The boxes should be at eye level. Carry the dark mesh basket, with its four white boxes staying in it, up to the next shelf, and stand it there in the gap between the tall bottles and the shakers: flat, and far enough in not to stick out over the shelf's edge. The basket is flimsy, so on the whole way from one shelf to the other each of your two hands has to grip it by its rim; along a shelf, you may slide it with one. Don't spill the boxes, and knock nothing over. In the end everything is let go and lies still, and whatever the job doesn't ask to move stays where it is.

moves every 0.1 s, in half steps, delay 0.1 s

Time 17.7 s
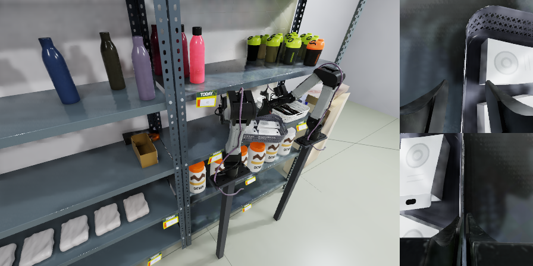C536 R595664533408540500510523597004 L545656507520541589596473491045

R498498496 L480466530515494506500
R498498496 L485476519510494506500
R499498497 L488490509507496504500
R498498496 L490496506502496504500
R499498497 L491498504
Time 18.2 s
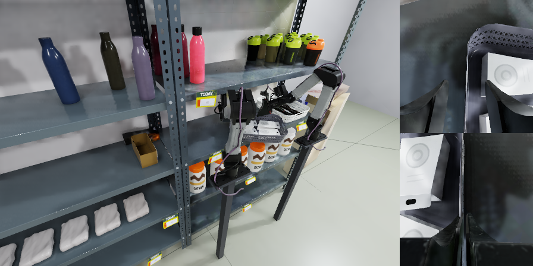C536 R595664533408540500510523597004 L544651511519535592596475490045

R499498497 L491500504
R498498496 L491500504
R498498496 L491500504
R498498496 L491500504
R499498497 L491500504
R499498497 L492500502
R499498497 L493500500
R498498496 L495500501
R498498496 L496500500
L496500500
L500514507497498501500
L505528515493498500500
L510542519490500501500
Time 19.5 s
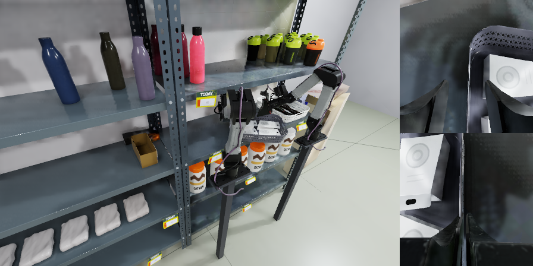C536 R595664533408540500510523597004 L543653512518537591597476491045

L516546521487502502500
L514528515493502500500
L518522513
L517522510
L516526512499500502500
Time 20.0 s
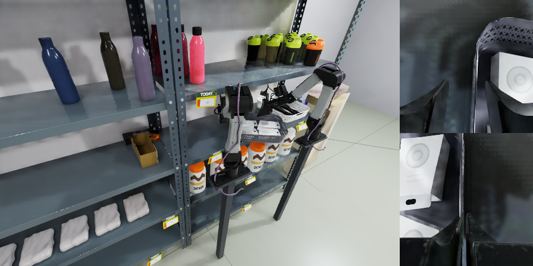C536 R595664533408540500510523597004 L544661515518542589597476492045

L514522508
L513516505
L510510506
L511514504
L512516503
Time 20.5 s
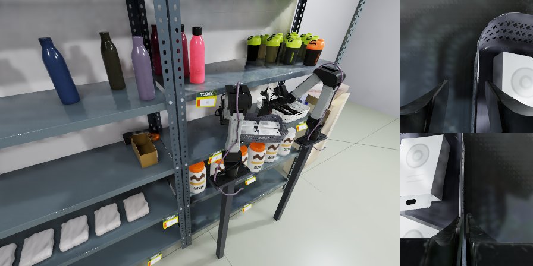C536 R595664533408539500510523597004 L545665517517543588597477492045

L514516499501500498487
L514518496501500498487
L511514493499500497461
L510514490498500499468
L507516488496500500484
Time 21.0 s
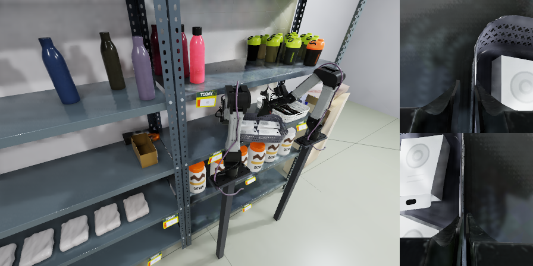C536 R596664533408539500510524597004 L548665518520541589597477489004

L498520487494496499500
L498520487494496499500
L498518487494496499500
L498520487494496499497
L498520487494496499498
L498518487494496499498
L498518487494496499497
L498520487494496499498
L498518487496496500497
L498518487496496500498
L498518487494496499497
R498484503503500502498 L500492496503498499497
R496470502506500506498 L501464503509500501498
R497448489508500507498 L504442489510500499497
R501428475509500508498 L508420474512500500497
R504422449508500507498 L511414449510500499497
R508434426 L515430426
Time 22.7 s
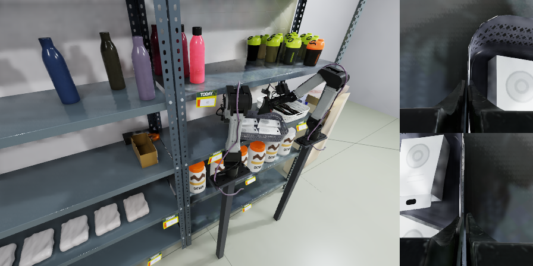C536 R595656532407536503510518598004 L548655517519535592597481487004

R511454409494498499498 L517456406498496492497
R513472401490498497498 L518474400493496489497
R514478400489498496498 L519482398493496489497
R513484406488498497498 L518488404491496488497
R513484406488498497498 L520492405494496487497
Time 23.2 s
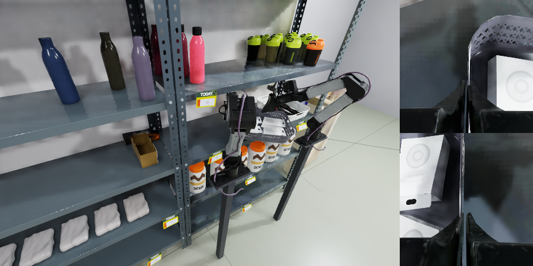C536 R597647515406534503509516598004 L549646501518534592598483487004

R513484406488498497498 L520492405494496487497
R511490425489498496498 L518498425494496487497
R512486426489498498498 L519494428494496487497
R513486422488498497498 L522494425495498485497
R519480411489500498498 L528490415496498486497
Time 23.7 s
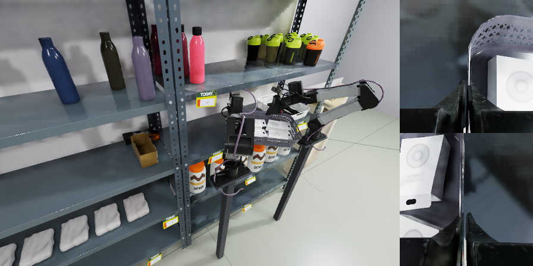C536 R599644501406535502509518598004 L551643486517536592598482488004

R520476410488500500498 L529486413496496486497
R526474411488500500498 L536484417496498484497
R527470412487500499498 L540480419496498484497
R531460421487500502497 L545470426497496485497
R534444429490500506498 L548454433498496483497
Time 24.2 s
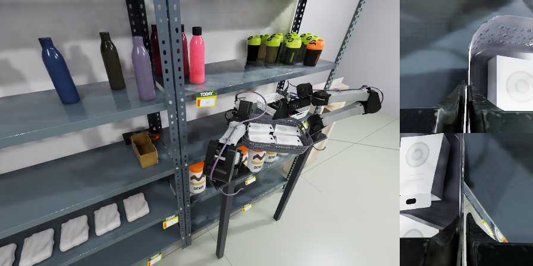C536 R605643484408539500508520598004 L557642469518538591598483488004

R533406443492502509497 L545420445501494478497
R532372449492504514497 L543394453503494474498
R524340463494508515497 L537368468503494474497
R519330474492512514497 L528358479502494473497
R509324484492512514497 L517352491501496475497
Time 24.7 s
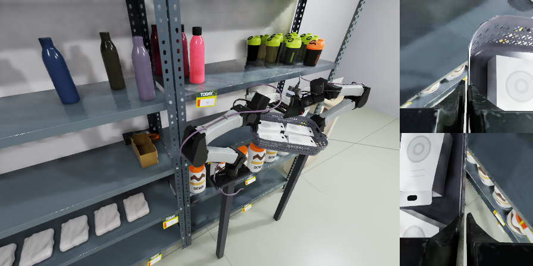C536 R613626473408540499508522597004 L565624460520539590598485484004

R502326489492512514497 L511352497501498475497
R500326493490512513497 L509352501501498475497
R500326496490512513497 L509352501501500475497
R499328497491510516497 L508350502502500476497
R498330499491510516497 L508352502501498478497
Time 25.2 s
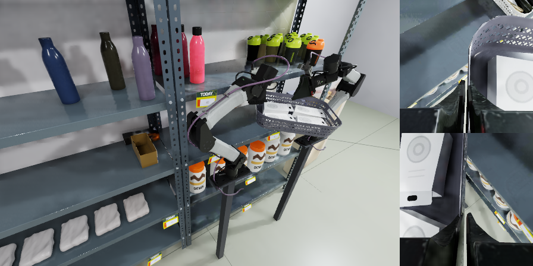C536 R614597471409540503512522597004 L565595460524539589597484481004

R500334500491508516497 L507354500501498478497
R500336500490508513497 L507358500500496477497
R497354501490506513497 L505376499500496477497
R497370501490506513497 L504392498500496477497
R497398501489506515497 L504420498500496477497
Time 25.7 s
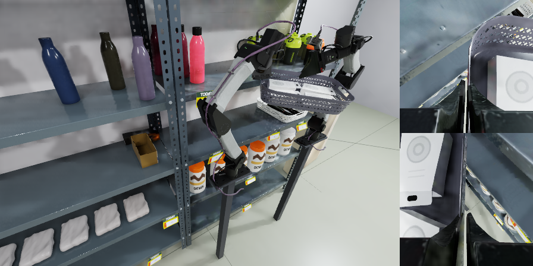C536 R615571471409540504514521597004 L566569460525538589597484480004

R497414501489506515497 L504434498500494477497
R496440500489504515497 L506460497500494477497
R496454500490504513497 L505474499500494477497
R494466499490504513497 L509486501499494478497
R494466499490504513497 L509488501499494478497
